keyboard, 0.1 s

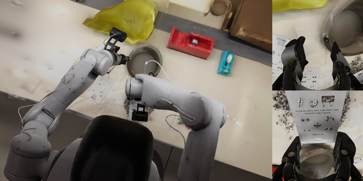R 10 1401 152, -1 100 0, -100 -1 8, 67. L -63 1366 325, 36 88 31, 86 -19 -47, 46. Camera 1454, 0 99 12, 100 0 0

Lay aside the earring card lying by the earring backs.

R> d11 s3 x9 L> d3 f2 x1
